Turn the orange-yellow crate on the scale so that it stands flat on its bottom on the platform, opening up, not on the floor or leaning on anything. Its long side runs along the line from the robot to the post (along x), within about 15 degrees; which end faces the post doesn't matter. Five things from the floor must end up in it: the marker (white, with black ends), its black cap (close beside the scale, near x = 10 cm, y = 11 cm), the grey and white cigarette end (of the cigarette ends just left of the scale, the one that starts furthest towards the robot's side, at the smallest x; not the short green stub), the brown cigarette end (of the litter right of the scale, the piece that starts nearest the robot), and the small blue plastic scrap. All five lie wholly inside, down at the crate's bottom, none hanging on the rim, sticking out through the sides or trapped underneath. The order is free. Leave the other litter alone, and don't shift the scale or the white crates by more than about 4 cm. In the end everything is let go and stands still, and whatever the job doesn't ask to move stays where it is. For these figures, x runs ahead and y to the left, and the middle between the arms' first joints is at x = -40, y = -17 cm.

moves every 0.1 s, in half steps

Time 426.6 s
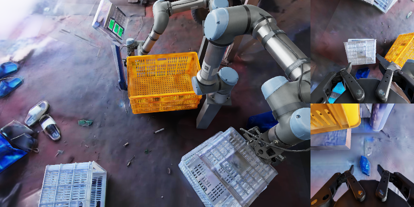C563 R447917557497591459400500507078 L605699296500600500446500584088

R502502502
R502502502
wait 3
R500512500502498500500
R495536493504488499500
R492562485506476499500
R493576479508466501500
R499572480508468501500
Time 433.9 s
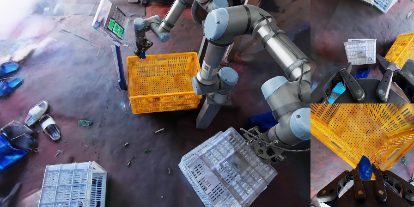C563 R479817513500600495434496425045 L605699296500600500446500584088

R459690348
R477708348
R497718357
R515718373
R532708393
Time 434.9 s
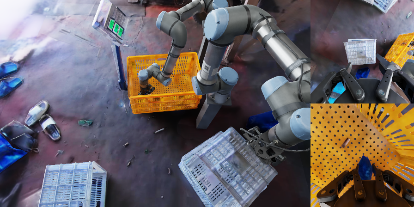C563 R484893469501600495434496425045 L605699296500600500446500584088

R504510499
hold
hold
hold
R500498500500500500527
R500494500500500500527
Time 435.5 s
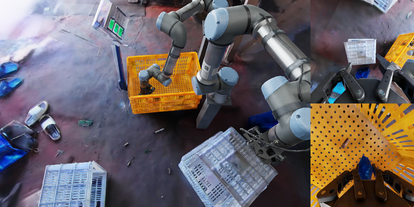C563 R484894469501600495434496425050 L605699296500600500446500584088

R500476500500500500527
R498456500500500500517
R498416500500500500505
R498390500
R498368500
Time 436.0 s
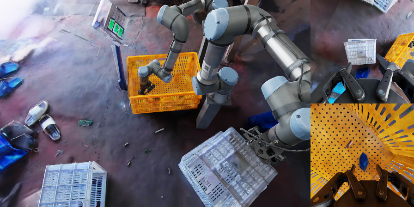C563 R484881469501600495434497425072 L605699296500600500446500584088

R498368498
R498366500
R498366500
R499366504
R499368506
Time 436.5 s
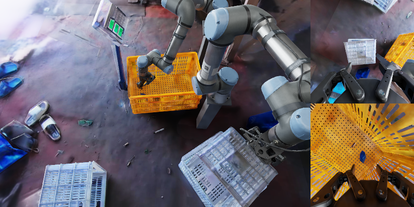C563 R484852469501600495434497425072 L605699296500600500446500584088

R500370518
R502372528
R503378550
R503386564
R505400584
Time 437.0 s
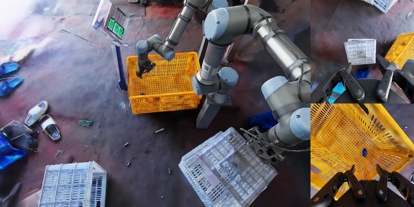C563 R485822478501600495434496425072 L605699296500600500446500584088

R507408592
R508420606
R507426610
R505450584
R503468552
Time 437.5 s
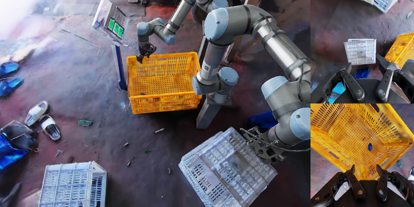C563 R486806499500600495434496425072 L605699296500600500446500584088

R502484528
R502484530
R502482530
R502482530
R502482530
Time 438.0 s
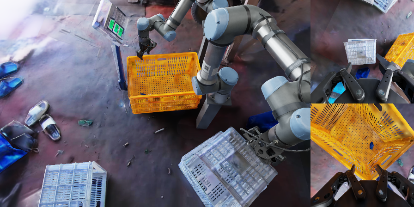C563 R487802506500600495434496425072 L605699296500600500446500584088

R502482530
R502482530
R504482530
R504484530
R502482530
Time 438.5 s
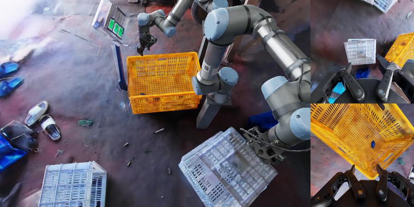C563 R487799512500600495434496425072 L605699296500600500446500584088

R502482530
R502482530
R504482530
R502482530
R502482530
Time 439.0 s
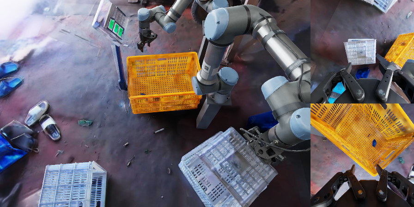C563 R488795519500600495434496425072 L605699296500600500446500584088

R502484530
R502484530
R504482530
R502482530
R504482530
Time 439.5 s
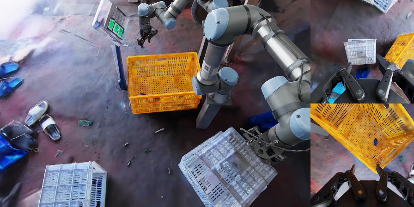C563 R488791525500600495434496425072 L605699296500600500446500584088

R502484530
R504482530
R502482530
R502482530
R502484530
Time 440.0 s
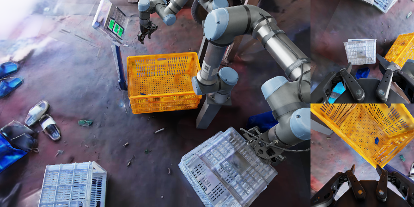C563 R489788532500600495434496425072 L605699296500600500446500584088

R504484530
R504482530
R502482530
R502482530
R502484530
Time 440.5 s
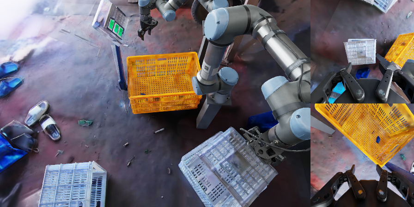C563 R489784538500600495434496425072 L605699296500600500446500584088

R504482530
R504484530
R504482530
R502484530
R502482530
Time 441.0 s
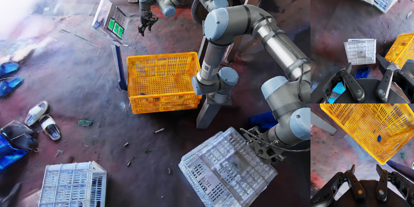C563 R490781544501600495434496425072 L605699296500600500446500584088

R502482530
R504482530
R504484530
R504484528
R502482528
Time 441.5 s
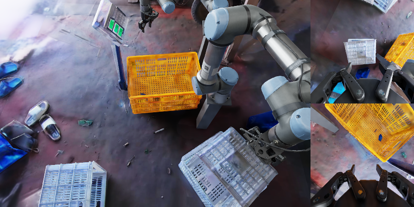C563 R490777551501600495434496425072 L605699296500600500446500584088

R502482530
R502482530
R502482530
R502480528
R502480530
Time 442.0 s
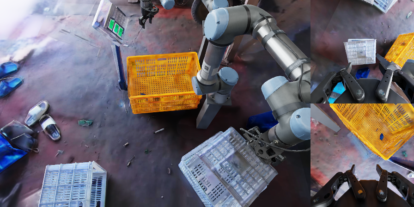C563 R491773558501600495434497425072 L605699296500600500446500584088

R500480528
R500482528
R500482528
R502482530
R502480530
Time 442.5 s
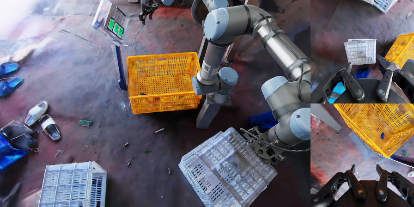C563 R492770564501600495434497425072 L605699296500600500446500584088

R502480528
R500480528
R500482528
R500482528
R502480528
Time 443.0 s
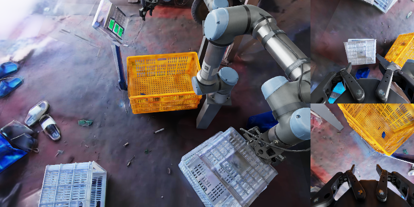C563 R492766571501600495434497425072 L605699296500600500446500584088

R502480530
R502480528
R500484526
R501484522
R501486522
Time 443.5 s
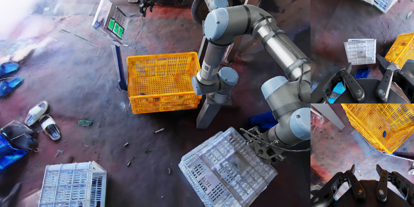C563 R493763577501600495434497425072 L605699296500600500446500584088

R501486520
R498488518
R500488516
R500488514
R500490512
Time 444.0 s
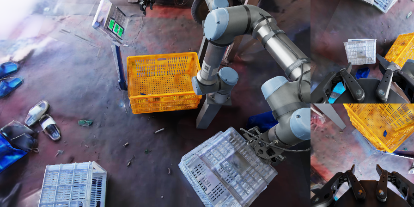C563 R493761580501600495434497425072 L605699296500600500446500584088

R499492510
R501492508
R501492508
R499492508
R499492508
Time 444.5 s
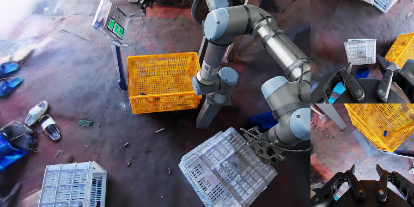C563 R493760582501600495434497425072 L605699296500600500446500584088

R499492508
R501494508
R499494506
R499494506
R499494506
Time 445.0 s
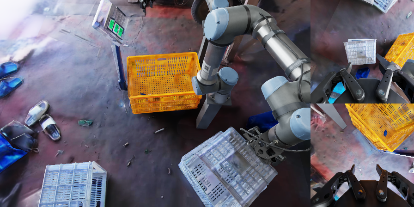C563 R493759583501600495434497425072 L605699296500600500446500584088

R501494506
R501494504
R501494504
R499494506
R499494506
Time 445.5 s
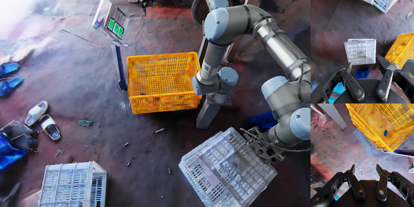C563 R493759585501600495434497425072 L605699296500600500446500584088

R499494506
R501496506
R499494504
R498496502
R498496500
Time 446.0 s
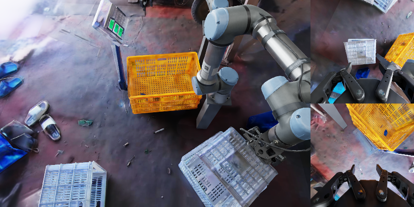C563 R493758585501600495434497425072 L605699296500600500446500584088

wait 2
L497504496
L490516483
L479536465
L464560444
L450582430500502500500
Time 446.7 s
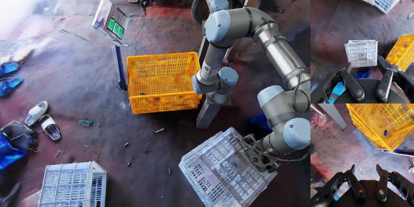C563 R493758585501600495434496425072 L601705289500600500446500584088

L432604418
L416626415500504500500
L395648413
L376670418502504500500
L357692429
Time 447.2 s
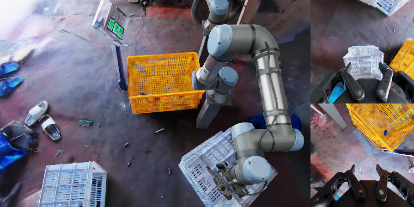C563 R493758585501600495434496425072 L579737270500600500448500586088

L339710447502504500500
L326728471500504500500
L316742499500506500500
L310754530
L377666529
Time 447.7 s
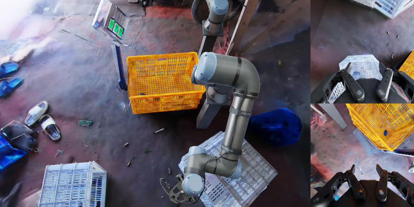C563 R493758585501600495434496425072 L540788267500600500451500587088

L380670551500502500500
L371694578500504500500
L385672574
L396670595
L396688623500504500500
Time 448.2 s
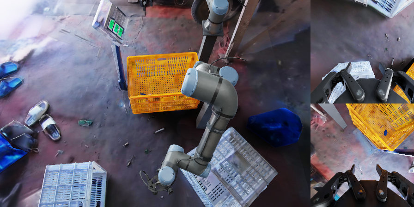C563 R493758585501600495434496425072 L515826283500600500453500588088

L409668613
L427660627
L432672655500502500500
L443652641
L462642647500504500500
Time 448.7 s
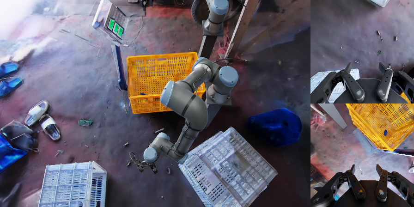C563 R493758585501600495434496425072 L498862313500600500455500589088

L476648667
L480632650
L498618648502502498500
L512620660502504500500
L530654718
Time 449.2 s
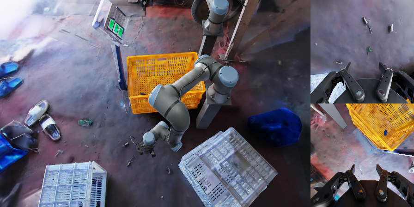C563 R493758585501600495434496425072 L496894351500600500457500590088

L548634701500504500500
L560612684
L566594660
L568576640500502500500
L564562614
